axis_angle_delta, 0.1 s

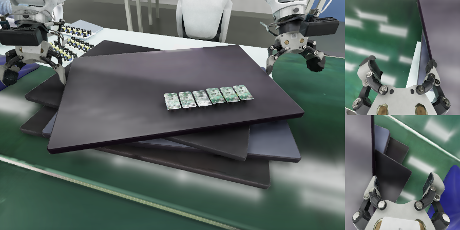R 640 -289 58, 63 22 -74, 45 -88 12, 120. L 389 343 57, 62 26 -74, 26 -96 -12, 120. Camera 955 150 364, -70 -19 -68, -27 96 1

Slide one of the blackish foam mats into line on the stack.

right position: -0.4 0.8 0.1; rotation: 0.38 -0.90 0.20 0.2
left position: 0.4 -0.9 0.0; rotation: -0.59 -0.50 -0.64 0.1
